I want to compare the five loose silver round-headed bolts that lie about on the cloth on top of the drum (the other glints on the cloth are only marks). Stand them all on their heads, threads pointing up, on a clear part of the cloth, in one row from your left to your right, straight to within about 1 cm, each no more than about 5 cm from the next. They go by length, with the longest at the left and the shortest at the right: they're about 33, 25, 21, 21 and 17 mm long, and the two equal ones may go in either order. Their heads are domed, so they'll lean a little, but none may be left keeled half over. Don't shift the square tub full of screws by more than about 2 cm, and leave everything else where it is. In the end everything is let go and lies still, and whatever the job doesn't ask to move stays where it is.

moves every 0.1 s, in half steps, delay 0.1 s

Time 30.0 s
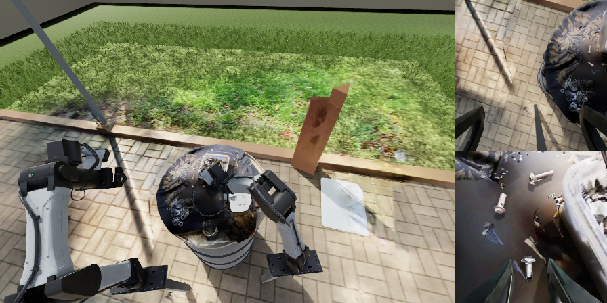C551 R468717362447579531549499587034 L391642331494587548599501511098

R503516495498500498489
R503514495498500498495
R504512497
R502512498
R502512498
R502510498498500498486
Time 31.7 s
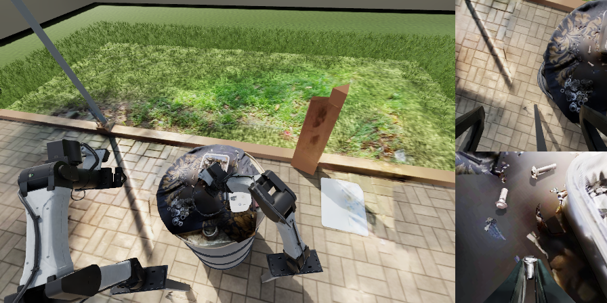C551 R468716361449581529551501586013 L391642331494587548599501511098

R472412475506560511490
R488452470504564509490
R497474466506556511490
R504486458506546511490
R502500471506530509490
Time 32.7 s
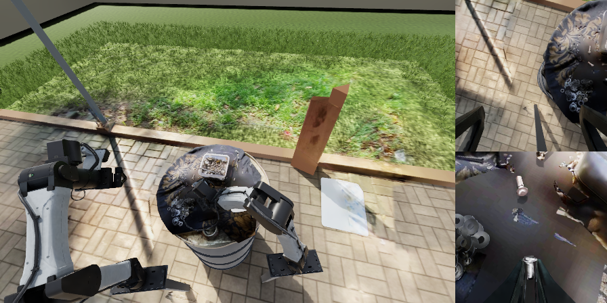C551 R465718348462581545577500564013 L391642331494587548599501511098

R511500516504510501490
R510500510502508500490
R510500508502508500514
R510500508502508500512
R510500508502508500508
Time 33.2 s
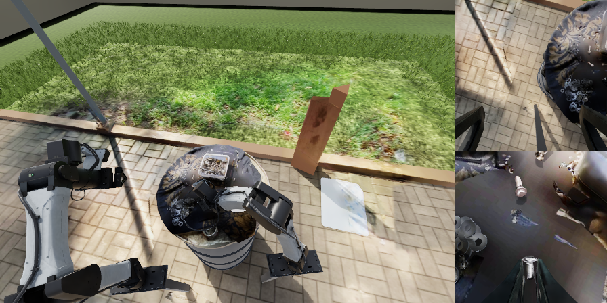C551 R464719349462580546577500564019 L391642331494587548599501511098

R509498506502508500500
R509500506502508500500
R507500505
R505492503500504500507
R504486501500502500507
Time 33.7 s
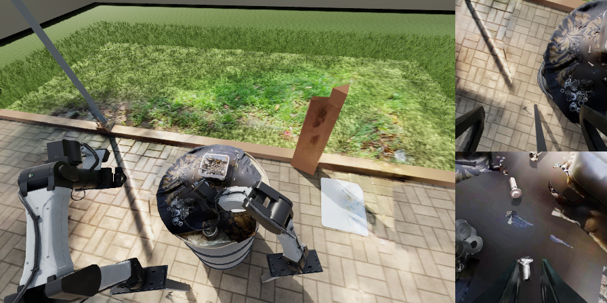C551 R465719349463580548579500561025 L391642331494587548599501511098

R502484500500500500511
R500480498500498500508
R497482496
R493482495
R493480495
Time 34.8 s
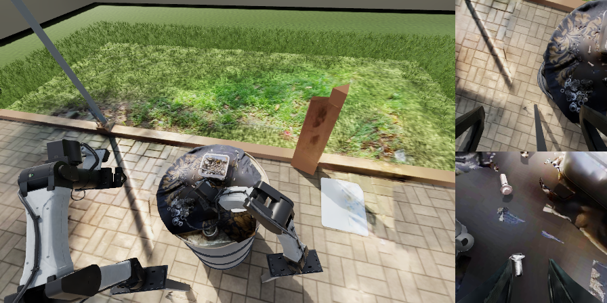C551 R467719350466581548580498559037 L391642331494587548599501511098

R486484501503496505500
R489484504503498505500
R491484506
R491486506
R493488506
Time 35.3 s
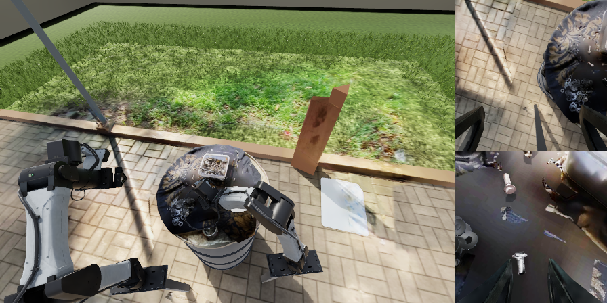C551 R467718349465581547580499560037 L391642331494587548599501511098

R495492505
R496496503
hold
hold
hold
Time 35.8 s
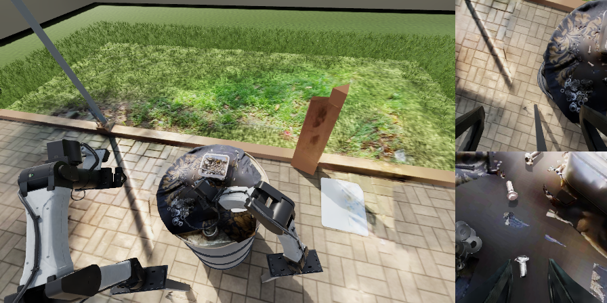C551 R466717350464580548580500560037 L391642331494587548599501511098

hold
R500494500519496513500
R502486498539494523500
R518512480544492524500
R528542466542492518500
R532566467523496502500
R535594472501498484500
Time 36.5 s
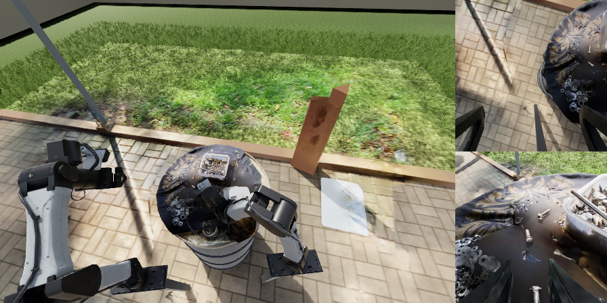C551 R460706352441547566576506564037 L391642331494587548599501511098

R531592480492500479492
R523572483493500485492
R523562485495502485495
R525562483493502485500
R523560483493502485500
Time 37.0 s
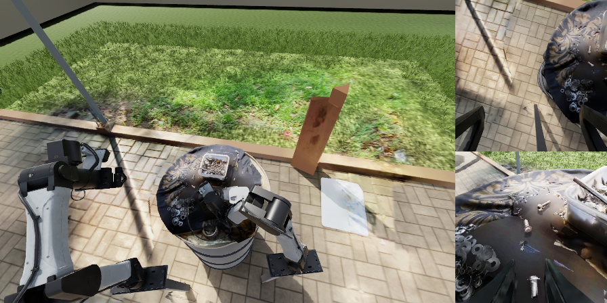C551 R462711351441545567576503565030 L391642331494587548599501511098

R523560483493500485500
R523560483493500485500
R523558483493500485500
R520548486495500487500
R511526492496500493500
R505510495
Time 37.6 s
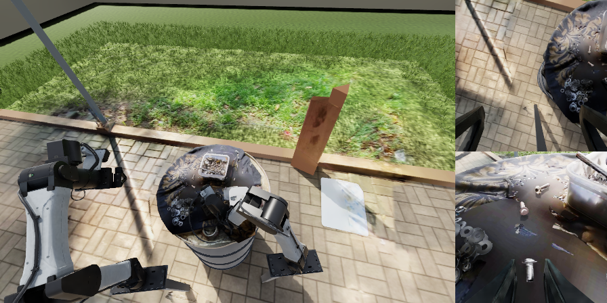C551 R464718349444550566576500565029 L391642331494587548599501511098

R504504497
R502504498
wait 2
R502504500500500500490
R502508500500500500490
R502508500500500500484
R502508502500500498488
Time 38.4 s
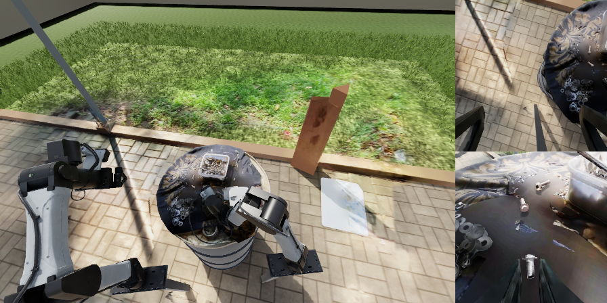C551 R465718348444551566576500565017 L391642331494587548599501511098

R502508502500500498495
R502508502
R502508502
R502508502
R489462508505500505500
R477416517510500510500
R478396521514496499500
R476378523520492490500
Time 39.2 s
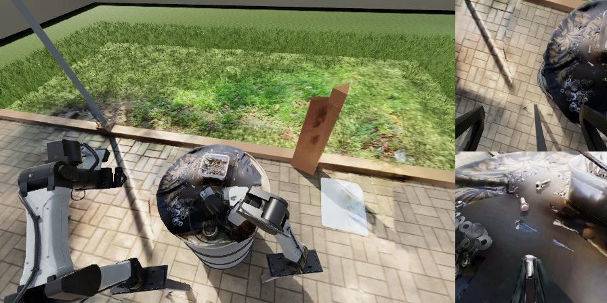C551 R465718348445553565575498566012 L391642331494587548599501511098

R472366534531482469500
R473368540537476452500
R482400544539462429500
R493432546537454411500
R503450546533444403500
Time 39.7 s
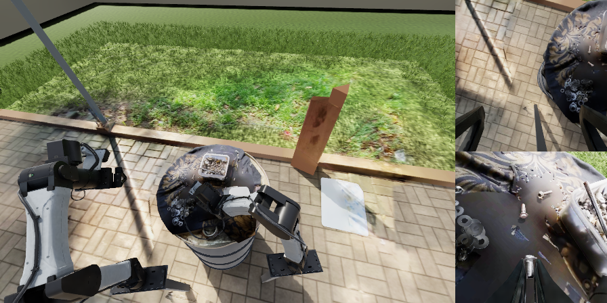C551 R465709351460568561555464576012 L391642331494587548599501511098

R506462550529438402500
R518480547521432402500
R522486547515428401500
R525484544507424405500
R525484542502422408500
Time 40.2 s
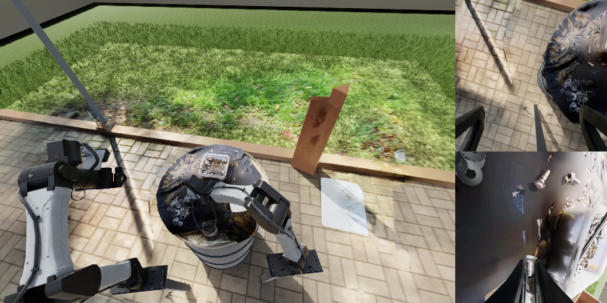C551 R471709355491584554483446582012 L391642331494587548599501511098

R528482537494422411500
R530482535489422415500
R527478533486432429500
R523474532484442442500
R519498523486462462500
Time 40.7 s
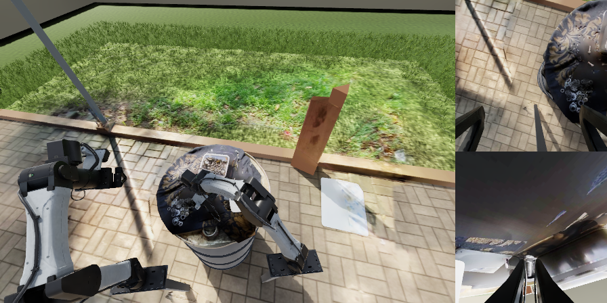C551 R479711358520587544424486564012 L391642331494587548599501511098

R515524515491478477500
R510522510496490489500
R508508509
R506494509
R504492509
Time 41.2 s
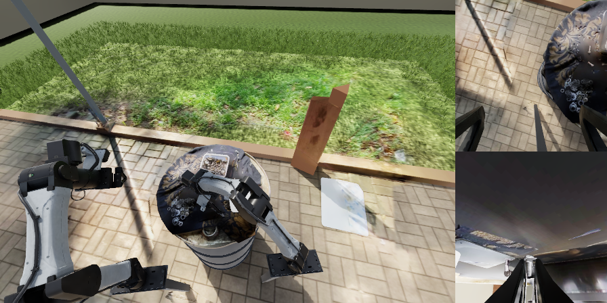C551 R482715359528587541415502553011 L391642331494587548599501511098

R504492509
R504492509
R504492509
R501492506
R499492504
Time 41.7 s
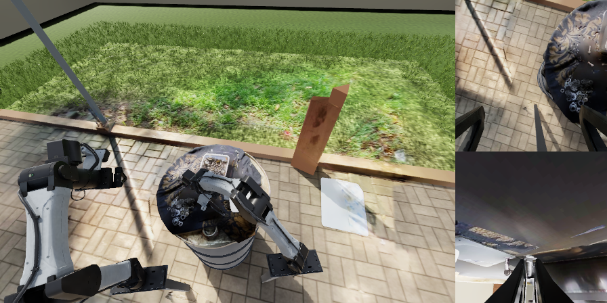C551 R483715360528587541416502554011 L391642331494587548599501511098

R498492502
R498494500
R498494500
R498494500
R498494500
R498494500
R498494500
R498494500
R498494500
R498494500
R498500502
R498508502
R500512502
R504516501
R506514501
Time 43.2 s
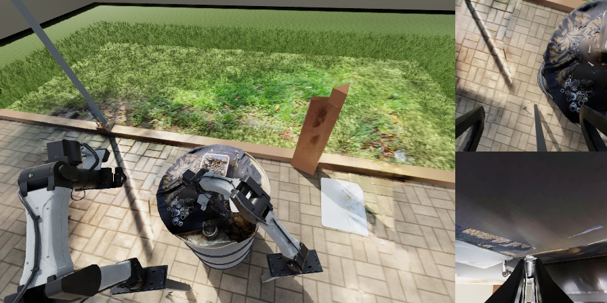C551 R482715360527587542416500554011 L391642331494587548599501511098

R506512501
R506510499
R504508499
R504508499
R502508500
R504508499
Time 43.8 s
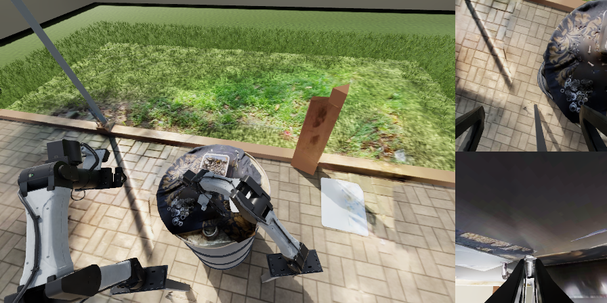C551 R482716360527587542416500554011 L391642331494587548599501511098

R502506500
R502506500
R502504500
R500504500
R500504500
R500504500
R500504500
R500504500
R500504500
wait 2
R500504500
R500504500500500500537
R500504500500500500537
R500504498500500500519
hold
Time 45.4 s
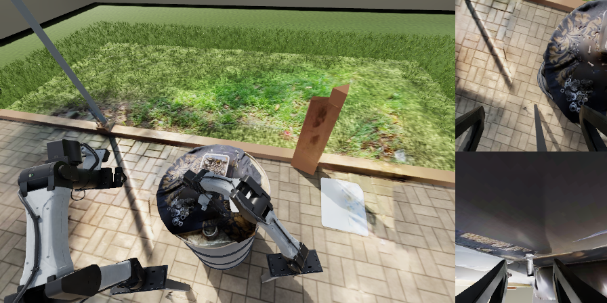C551 R483716360527587542416501554047 L391642331494587548599501511098

hold
hold
R491464506504502507500
R480426512509502513500
R482394510508510519500
R485368507507518525500
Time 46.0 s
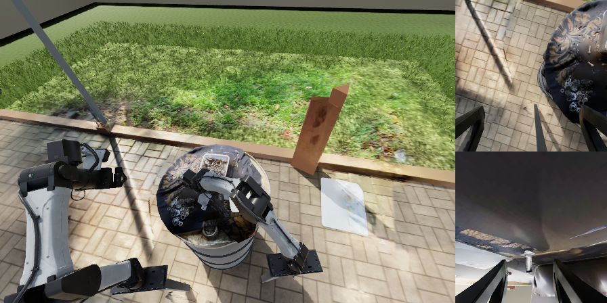C551 R482716360527587542416500554047 L391642331494587548599501511098

R504352507505552544500
R517340511503584565500
R523366524502610579492
R525400532501624584492
R525452532493630577500
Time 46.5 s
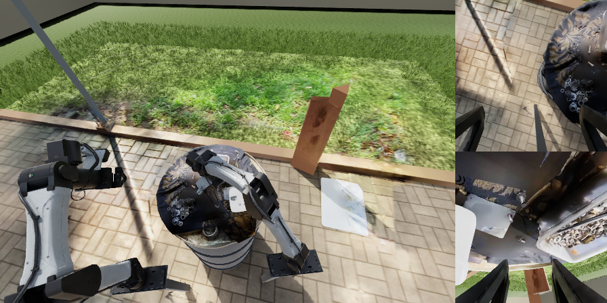C551 R488694365522592532445485582042 L391642331494587548599501511098

R524488530486632570500
R520490531483634567500
R517488531481634565500
R513492532478636562500
R512498530473636559500
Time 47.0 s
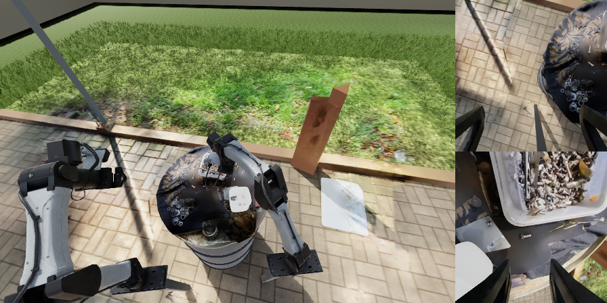C551 R498693374506599515531484594040 L391642331494587548599501511098

R507506525464638552500
R504508522459638549500
R498520511453634538500
R494530499445628532500
R483538487445610519500
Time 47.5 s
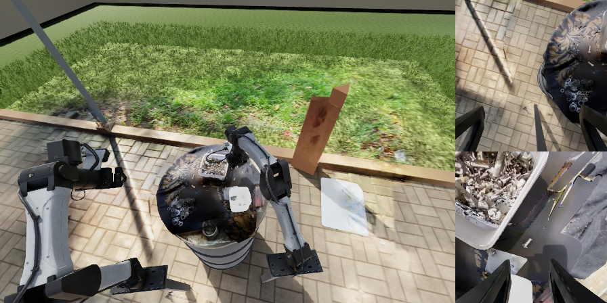C551 R505699380487599497592513538040 L391642331494587548599501511098

R479542478445594511500
R480548473456566503500
R486554472465544501500
R488530480480526502500
R491508486488516502500
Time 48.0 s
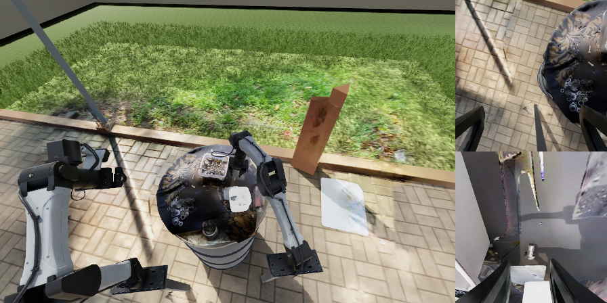C551 R505712376482595476598515488040 L391642331494587548599501511098

R491496494495510505500
R489494496495508505500
R489494496497506505500
R489492498497506505500
R491492498497504505500
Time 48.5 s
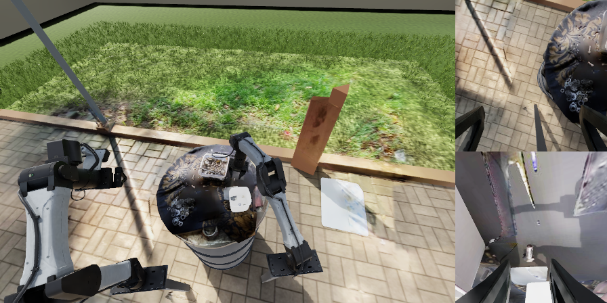C551 R505714375481595474598515484040 L391642331494587548599501511098

R494494499
R496494501
R498494502
R498496502
hold
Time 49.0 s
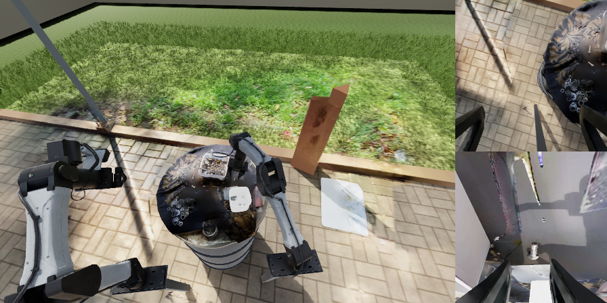C551 R504713375479594473597517482040 L391642331494587548599501511098

hold
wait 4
R502510502
R502518502
R502528500
R504534497
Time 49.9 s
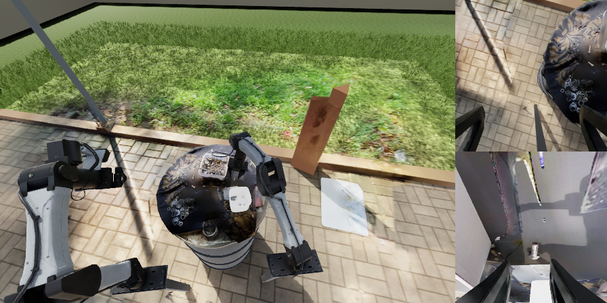C551 R504713375479594473597517482040 L391642331494587548599501511098

R507534493498500498489
R505530495498500498489
R505520495498500498494
R505514497
R505514497
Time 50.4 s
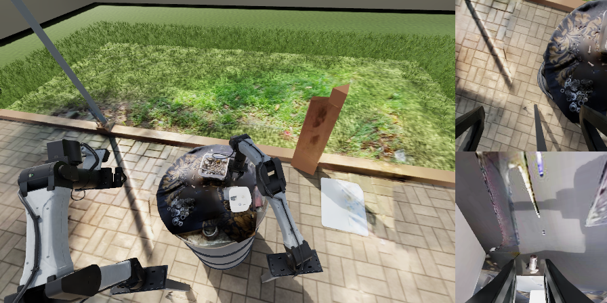C551 R504717375479594474597517482029 L391642331494587548599501511098

R505514495
R505514495
R505512495
R504506497
R502504498
R502504498
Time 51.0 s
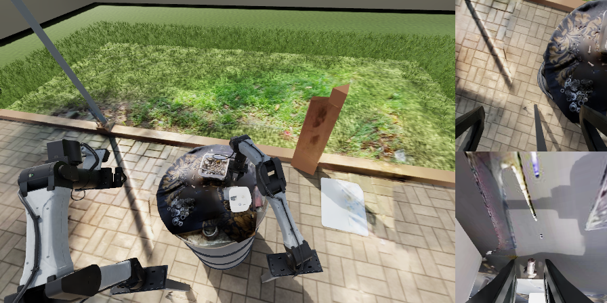C551 R504718375478594473597517481029 L391642331494587548599501511098

R502504498
R502504498
R502504498
R502504498
R502504498
R502504498
R502504498
R502504498
R502504498500500498491
R502506498500500498491
R500506498500500500484
R498504498500498500488
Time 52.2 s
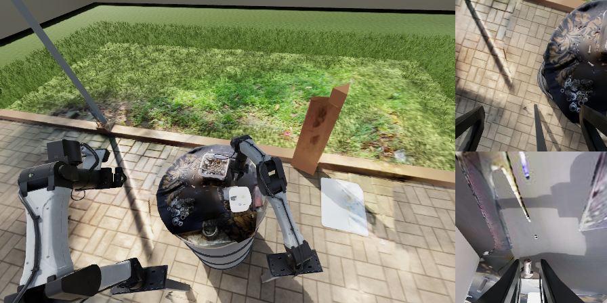C551 R505718375478594473597517480018 L391642331494587548599501511098

R496504499500498500494
R494504499
R494504499
R496502499
R490464510509498502500
R486426521515498505500
R485396526524498505500
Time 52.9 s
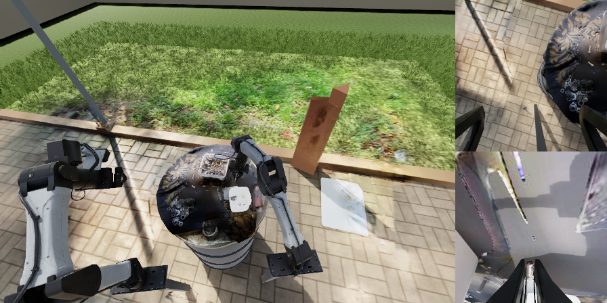C551 R505718375478594473596517480010 L391642331494587548599501511098

R489378529531496504500
R489360525553490498500
R482334530576484493500
R463334528598478482500
R452354524609478472500
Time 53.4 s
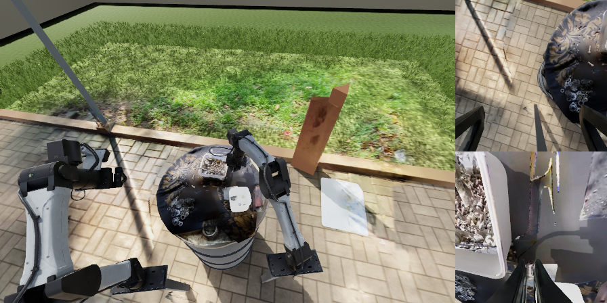C551 R500702381479598500597521492010 L391642331494587548599501511098

R448396506605484466500
R456422495599494464500
R467438478591504467500
R473438469589512474500
R480454453581516486500
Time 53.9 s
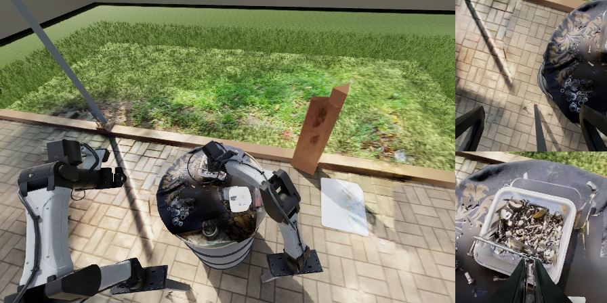C551 R480690380485578560598506517010 L391642331494587548599501511098

R484472442572520494500
R497530433554520495500
R500576431542518496500
R510594439528514496500
R518606447515512495500
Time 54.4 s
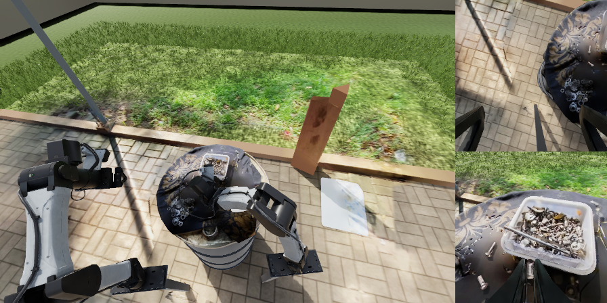C551 R470698366485546587599502516010 L391642331494587548599501511098

R520580467509510496500
R513552483506508501500
R507520496505508503500
R506500501505506503500
R503488504505506505500
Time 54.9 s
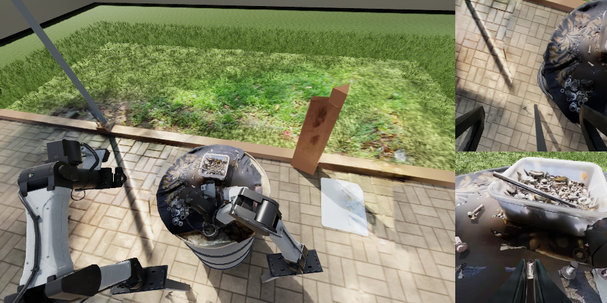C551 R472715359488544589599497515010 L391642331494587548599501511098

R503486504503506504500
R505488503502506502500
R503488504503506504500
R503488504
R500488502
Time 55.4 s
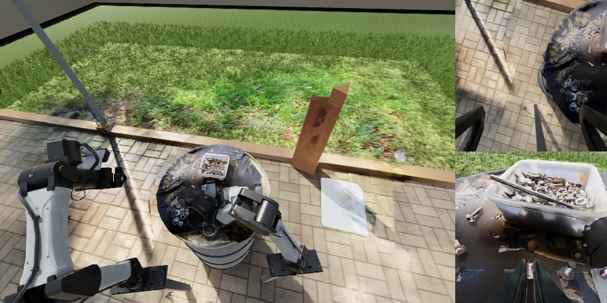C551 R473715359489542590599499513010 L391642331494587548599501511098

R498490502
R496490501
R495490503
R495490503
R495490503
R495490503
R494496501
R496504501
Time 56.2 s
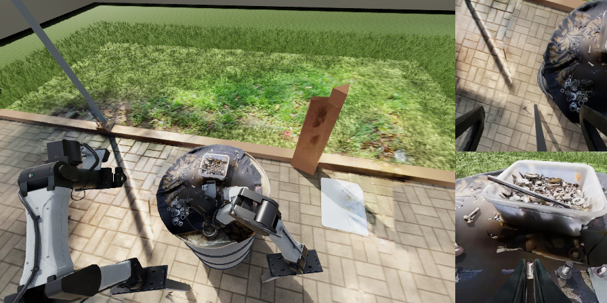C551 R473714359490542590599499512010 L391642331494587548599501511098

R496512501
R496516499
R498518498
R500522498
R500522500
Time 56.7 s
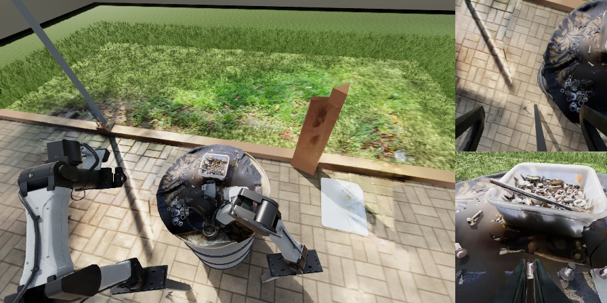C551 R472714359489541590599500512010 L391642331494587548599501511098

R502522500
R502520500
R502520500
R502520498
R502518498
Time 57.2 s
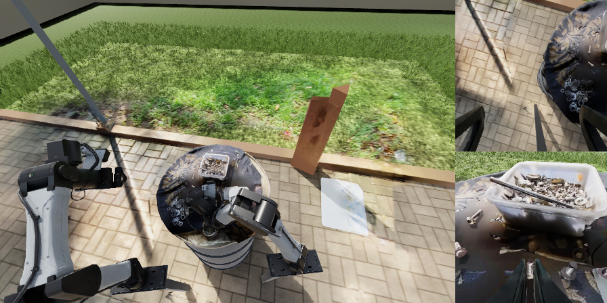C551 R472715359489541590599500512010 L391642331494587548599501511098

R500510500
R500506500
R500506498
R500506498
R500506498
R500506498
R502506498
R502506498
R502506498
R500506498
R500506498
R500504498500498498521 L514502520500492490460
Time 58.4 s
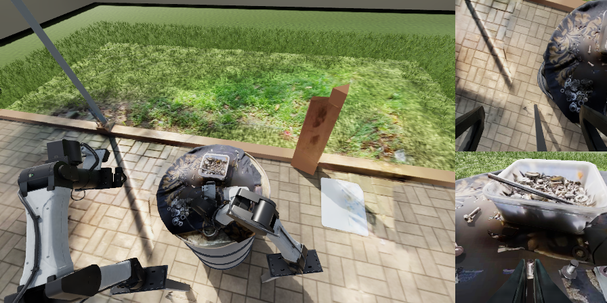C551 R472716359490541591599500511010 L391642331494587548599501511098

R502506498500498498521 L528506537498484478460
R489460504503498505511 L552524565489476466463
R474408513507500515500 L572540583483470455481
R477376517507498513500 L596562589474464450491
R480346520507496513500 L608572588467460449500
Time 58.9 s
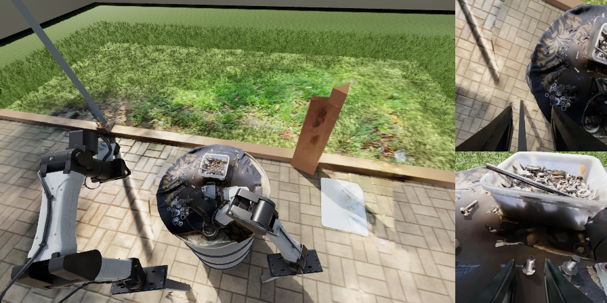C551 R472716359490543590599497512030 L399647342503591541597488520041

R504322532502494508500 L614582579462458455500
R527314543496490499500 L614590571459456459500
R566326556490488492500 L611602555456456466500
R592340559485484489500 L608610548453456469500
R624390540478482482500 L594622540450454473500
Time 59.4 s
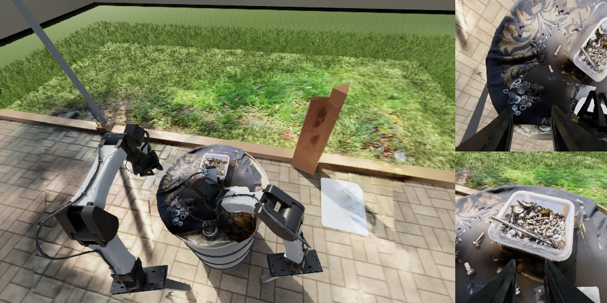C551 R479692364490552585598493516030 L422668356519597516586475545041

R639428523472478481500 L583632538449452478500
R645448499470476484500 L582632534450452486500
R647460482469474488500 L586628533451456490500
R641466459470472494500 L587612527460464494500
R636468444471472500500 L579598519465470497500
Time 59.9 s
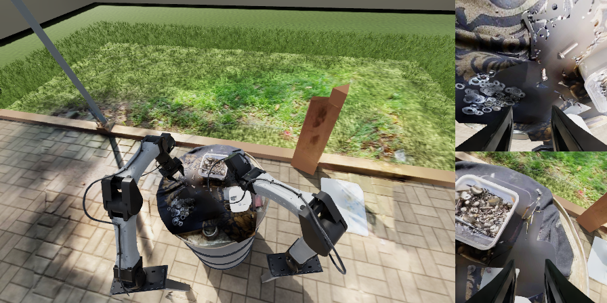C551 R512681367494572569596485524030 L438697363527595488569489571041

R623472420475472505500 L557580507475480499500
R612474408479472508500 L536570499482488500500
R591478404484476511500 L520544496490492500500
R573482408488478513500 L512526498494494499500
R552498422488484511500 L509514496494496499500
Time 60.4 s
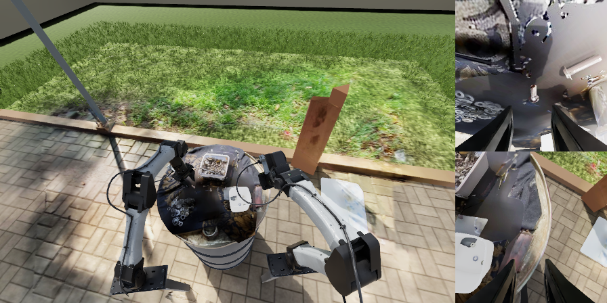C551 R541677351488585552594493533030 L447711364528593478562499578041

R540510437487490509500 L507514494494498499500
R519510462493492506500 L507514494
R508504478498492502500 L507514496
R500496488502492502500 L507512496
R502494489502494502500 L505508497
